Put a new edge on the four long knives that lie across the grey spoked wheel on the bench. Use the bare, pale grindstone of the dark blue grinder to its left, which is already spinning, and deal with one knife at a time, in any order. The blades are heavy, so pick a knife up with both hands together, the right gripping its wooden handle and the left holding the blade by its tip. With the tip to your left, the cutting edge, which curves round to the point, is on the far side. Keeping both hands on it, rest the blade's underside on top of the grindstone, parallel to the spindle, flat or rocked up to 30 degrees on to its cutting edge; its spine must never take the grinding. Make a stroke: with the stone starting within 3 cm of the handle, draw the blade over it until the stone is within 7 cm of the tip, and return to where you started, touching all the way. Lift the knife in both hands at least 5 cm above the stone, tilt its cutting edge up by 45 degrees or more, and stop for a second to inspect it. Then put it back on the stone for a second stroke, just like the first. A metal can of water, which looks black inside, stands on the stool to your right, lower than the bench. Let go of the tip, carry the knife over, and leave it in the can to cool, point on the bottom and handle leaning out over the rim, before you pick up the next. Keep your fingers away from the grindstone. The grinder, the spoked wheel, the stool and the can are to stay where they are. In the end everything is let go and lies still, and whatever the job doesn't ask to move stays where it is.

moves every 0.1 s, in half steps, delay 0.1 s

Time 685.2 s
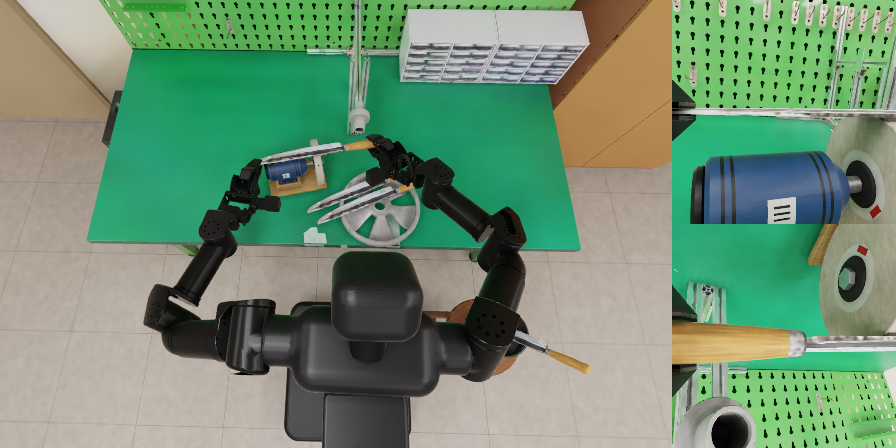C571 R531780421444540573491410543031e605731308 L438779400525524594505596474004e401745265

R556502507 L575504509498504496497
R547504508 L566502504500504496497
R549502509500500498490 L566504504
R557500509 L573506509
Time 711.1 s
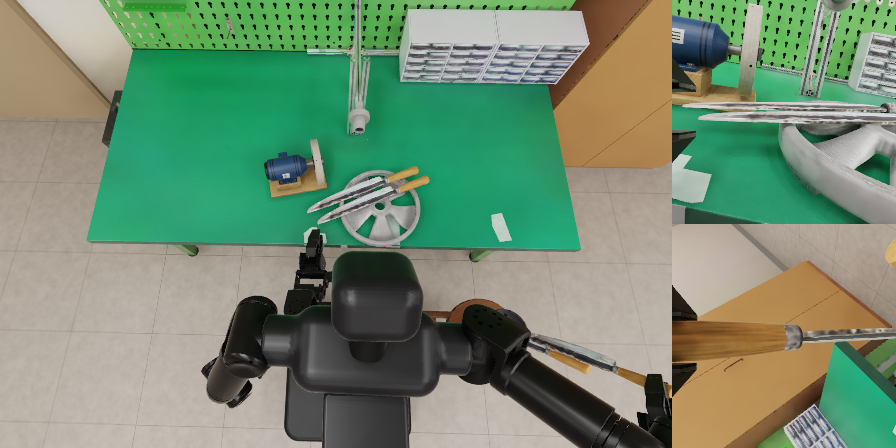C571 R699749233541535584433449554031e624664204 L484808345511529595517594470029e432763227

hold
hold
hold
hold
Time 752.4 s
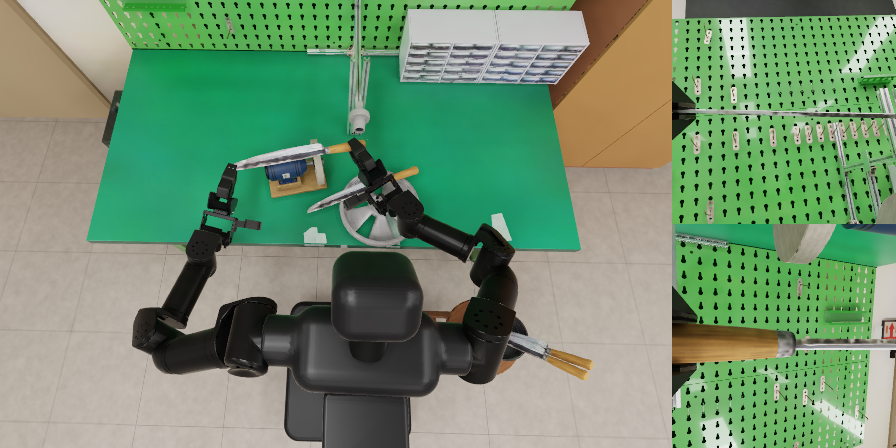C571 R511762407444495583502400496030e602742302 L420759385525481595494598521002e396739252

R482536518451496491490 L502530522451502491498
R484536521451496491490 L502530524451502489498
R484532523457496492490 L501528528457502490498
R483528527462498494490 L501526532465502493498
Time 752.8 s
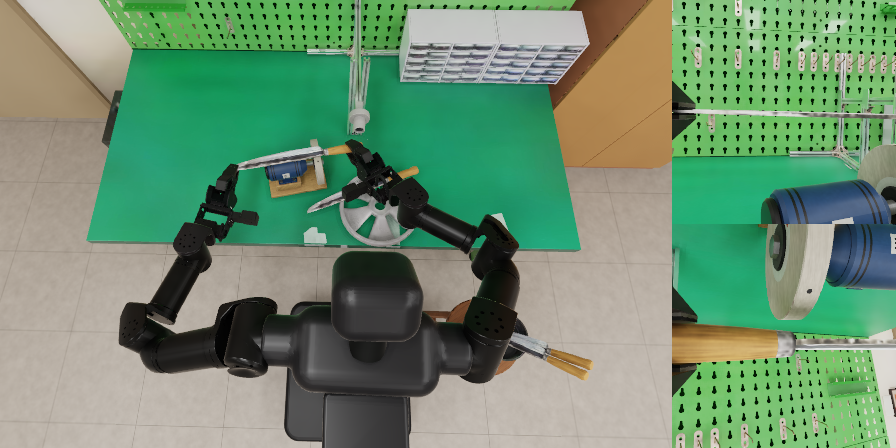C571 R510772411444530577495405532030e601738306 L419769390525515596502599484002e392734254

R486520523476498496490e468494519 L501518530478502496498
R486510519488498499490e473500512 L502510524488502497498
R487504509 L505504514
R488500501 L506498505
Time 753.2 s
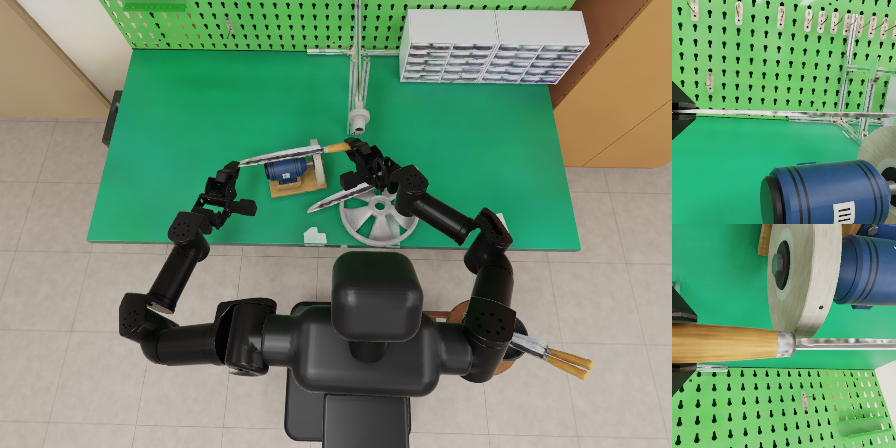C571 R509777415445540573493410544030e597736309 L418773394526526593503596472002e392733258

R488494497 L506496501
R488494497 L506496501
R488494497 L506496501
R488494495 L506496501
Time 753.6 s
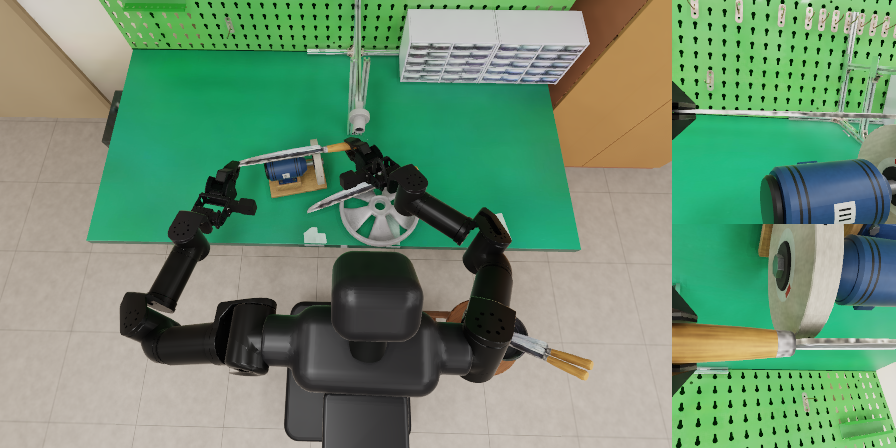C571 R509777415445540573493410544030e597736309 L419773394526526593503596472002e392733259

R488494495 L506496501
R488494495 L506496501
R488494495 L506496501
R488494495 L506496501
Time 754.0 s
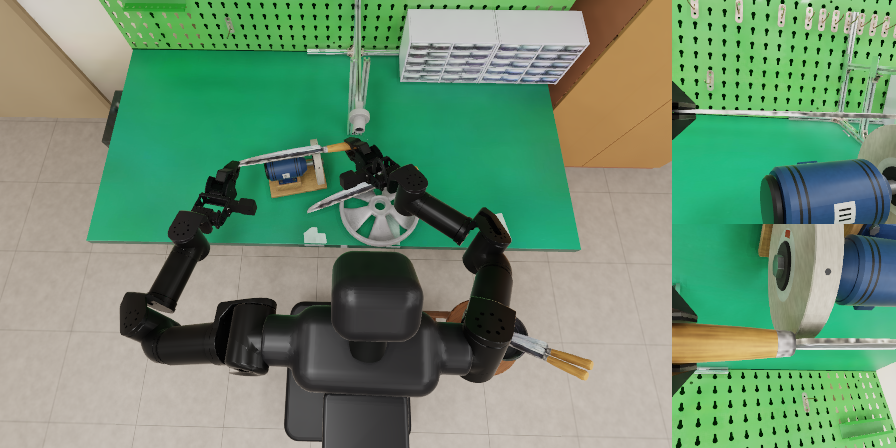C571 R509777415445540573493410544030e597736309 L419773394526526593503596472002e392733259

R488494495 L506496501
R488494495 L506496501
R488494495 L506496501
R488502495 L504504500
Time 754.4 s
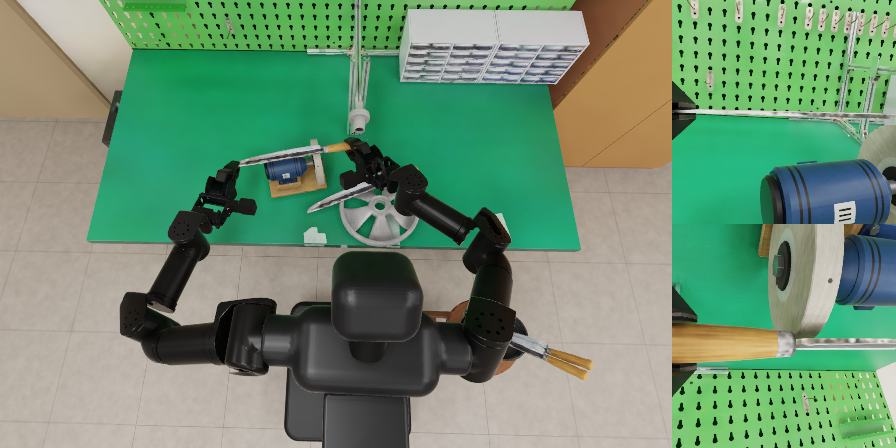C571 R509777415445540573493410544030e597737309 L419773394526526593503596472002e393734259

R490512495 L504514500
R490516495 L504518500
R490516495 L502516500
R490510495 L502510500
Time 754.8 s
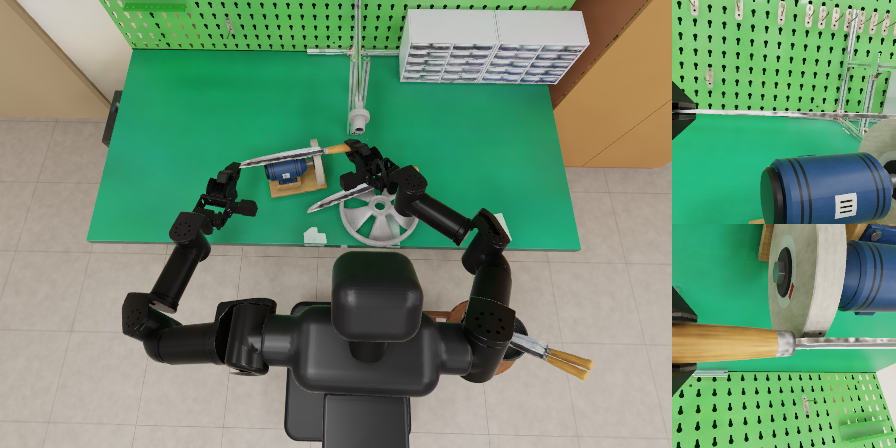C571 R509780415445540573493410544030e596737309 L418776394526526593504596472002e393735259

R492510495 L502508500
R500508496 L510508501
R508508497 L518508502
R526508500 L534508503
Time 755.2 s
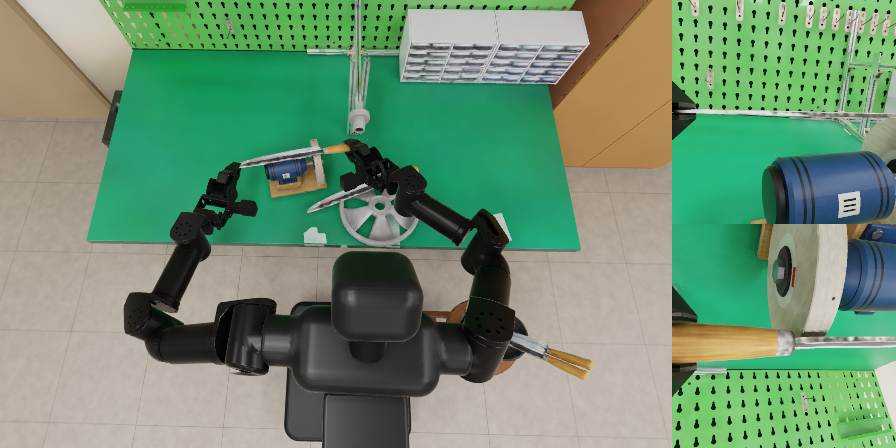C571 R510779416444539573493410543030e597737308 L418776395525525593503596473002e394736260

R540510504 L548506504
R558508507498500496490 L566506508
R569508511 L575508511500504496498
R577508513 L581506512501504494498
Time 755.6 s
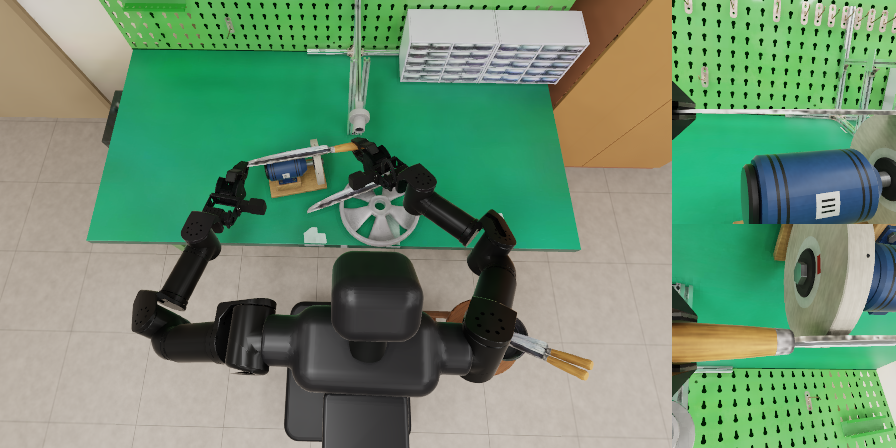C571 R519779417444539573492410542030e601736307 L428778397525525593504596473002e397740261

R577508513 L581504512
R549510509 L556502507
R551508509498502496490 L558504507
R561506510 L565506510500500498498
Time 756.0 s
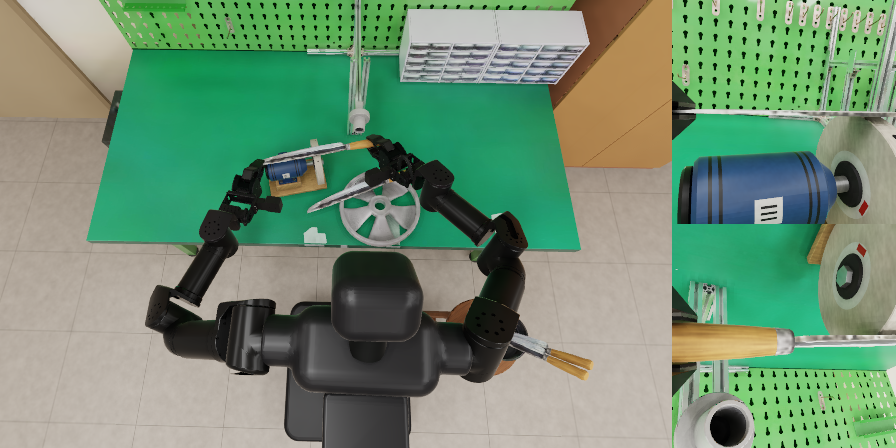C571 R529779420444539573492410542030e606734306 L438778399526525593504596473002e402746264

R555506509 L560504506
R555506509498500496490 L560504508
R563502510 L565506512500502496498
R557504509 L560506508
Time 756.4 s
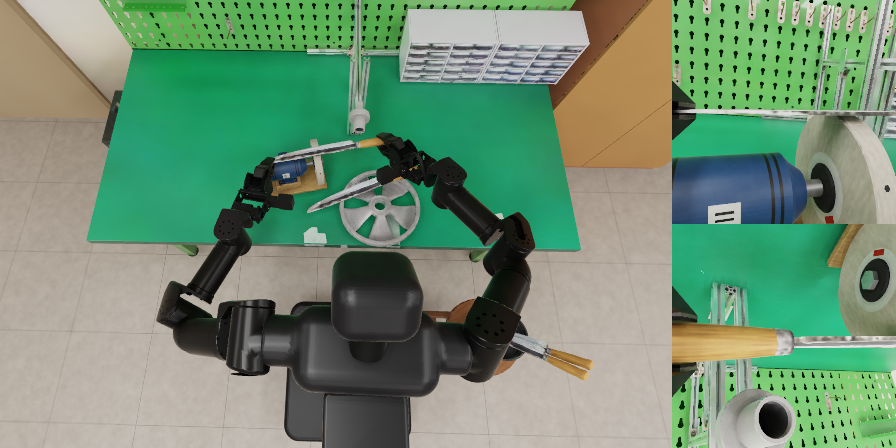C571 R541779422444540573490410542030e609732305 L450778402526524594506596474002e407750267

R553504509500502496490 L558504507
R559500510 L561506512
R551502509 L556506507
R549500511 L556504507
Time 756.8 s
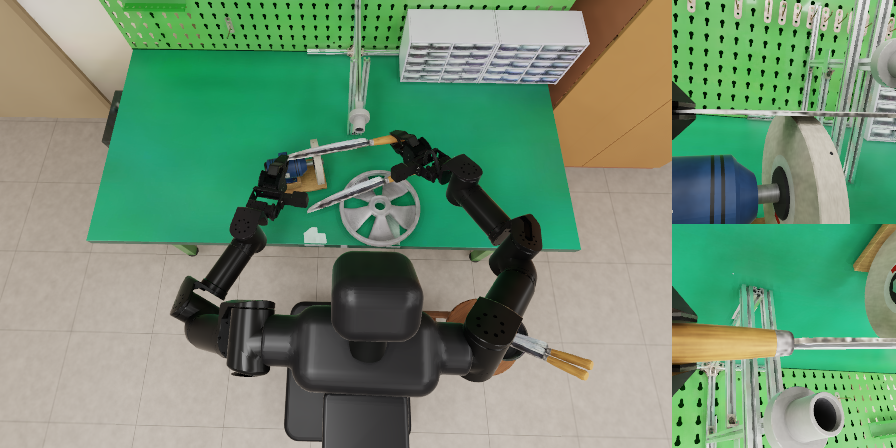C571 R551779424446541573489410542030e612730305 L460779404527523593507596474002e413754271

R555498511498500496490 L557504509498500498498
R563496512 L566504508
R553496511 L560504508500502496498
R535498507 L542504506
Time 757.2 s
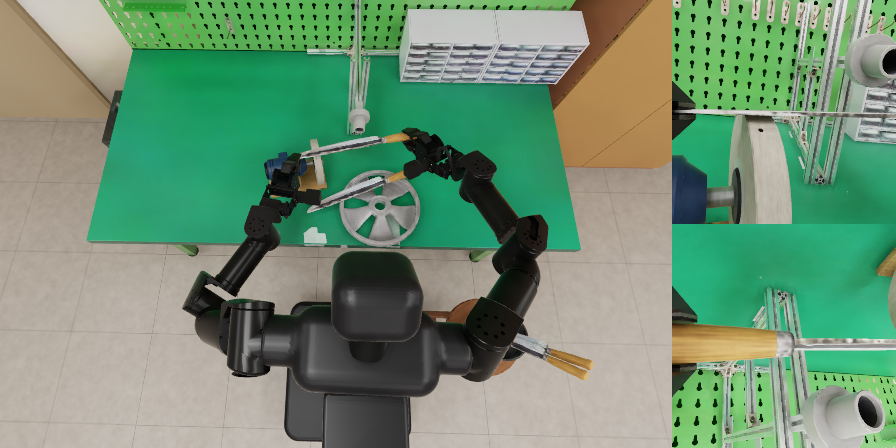C571 R561778426446542573488410543030e613728305 L470779406527523593508596474002e419757274

R524498506 L528504503
R510498501 L512504501
L506504501
R490500499 L494504497
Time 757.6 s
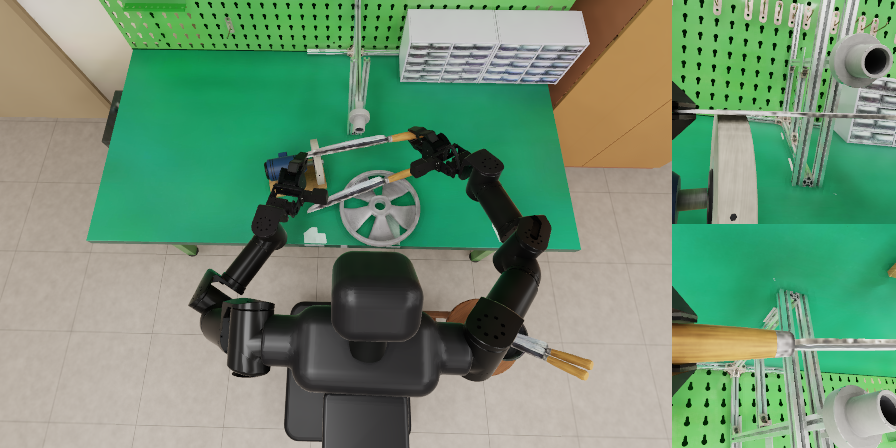C571 R565778426447542573488410543030e613727305 L474779406528522593508596475002e421758275

R482500496 L486504497
R465502493 L471504493
R453504488 L461504492
R437506484e493522491 L443504489498500502498
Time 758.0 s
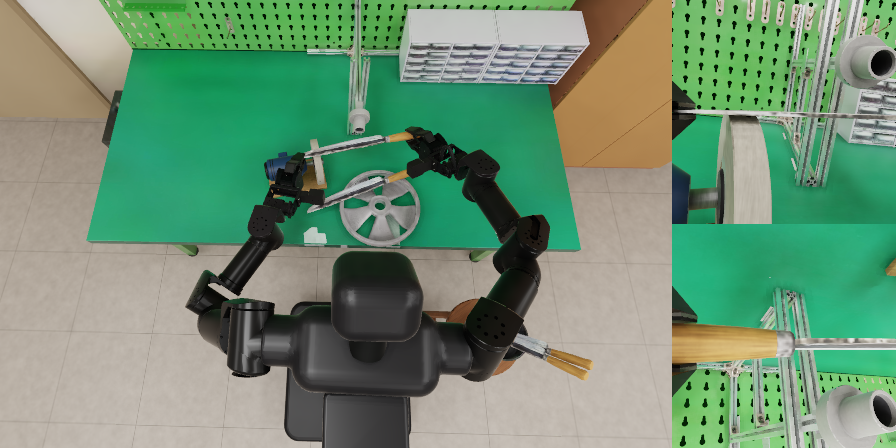C571 R560778426447542574488410543030e613728305 L469779405528522593509596475002e418757273

R425506481500498504490e489526493 L431504485
R416510478499498506490 L423504485
R418508478 L423504483498498504498
R441504484 L449504487
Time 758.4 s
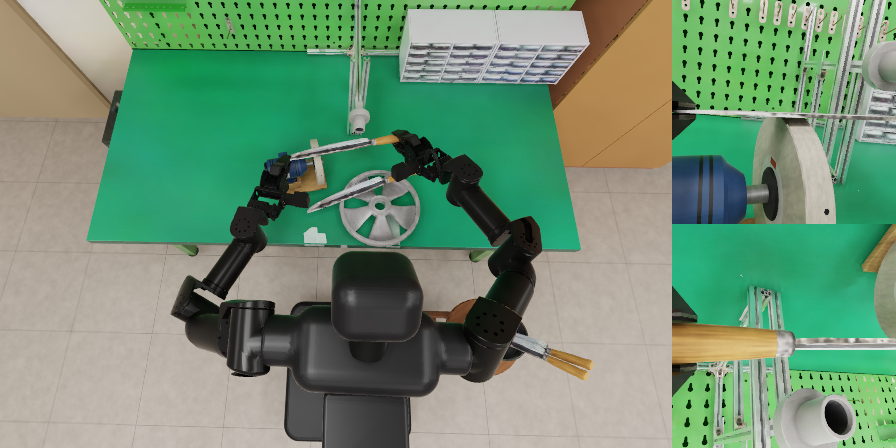C571 R547779423447541574490410542030e611732304 L456778402529523593507596474002e410753269

R439504482 L449504489
R431506482498498502490 L441502486
R433506482 L443504489
R435506482 L443504489500498504498
